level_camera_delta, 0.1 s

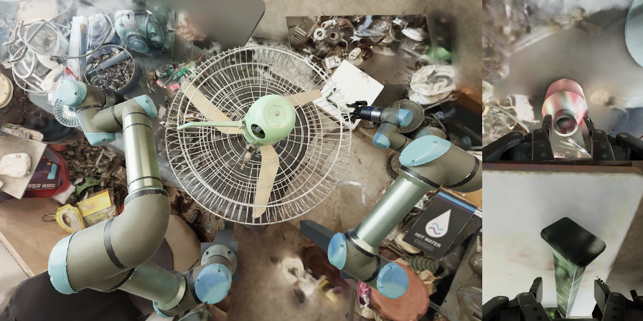R 594 1208 411, -52 76 38, -59 -1 -81, 62. L -446 911 329, 11 96 24, -91 0 41, 37. Camera 1006, 1 99 10, 100 -1 0

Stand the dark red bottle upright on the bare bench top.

R498503501500501500460 L500502499500500500515
